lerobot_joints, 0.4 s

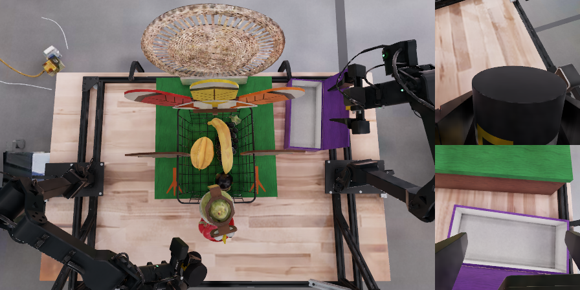R joints -82 71 71 -79 -31 -84, 206 -339 232, 7 52 -85, 99 5 12, 78. L joints -40 99 76 -24 -22 -11, -256 62 191, -14 -73 -67, -94 30 -13, 61. Camera -2 -3 920, 13 -1 -99, 0 -100 1
{"right_j1.pos": -81.8, "right_j2.pos": 71.4, "right_j3.pos": 71.2, "right_j4.pos": -79.4, "right_j5.pos": -31.0, "right_j6.pos": -83.7, "right_grip.pos": 98, "left_j1.pos": -40.3, "left_j2.pos": 98.6, "left_j3.pos": 76.4, "left_j4.pos": -23.6, "left_j5.pos": -21.9, "left_j6.pos": -10.7, "left_grip.pos": 77}

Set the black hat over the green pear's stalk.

{"right_j1.pos": -92.0, "right_j2.pos": 77.0, "right_j3.pos": 68.3, "right_j4.pos": -79.2, "right_j5.pos": -30.9, "right_j6.pos": -86.1, "right_grip.pos": 98, "left_j1.pos": -40.3, "left_j2.pos": 98.6, "left_j3.pos": 76.4, "left_j4.pos": -23.6, "left_j5.pos": -21.9, "left_j6.pos": -10.7, "left_grip.pos": 25}
